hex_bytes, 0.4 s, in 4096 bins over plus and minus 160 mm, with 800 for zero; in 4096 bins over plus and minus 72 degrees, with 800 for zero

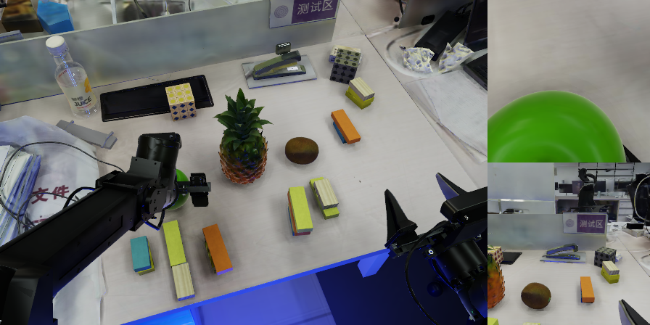R 261 531 326, -33 -7 94, 94 2 33, 88. L -145 683 417, -2 83 56, 100 0 4, 76. Camera 720, 0 82 58, 100 0 0

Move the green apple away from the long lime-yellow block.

8008008008008008000008857EF7768088027F4980
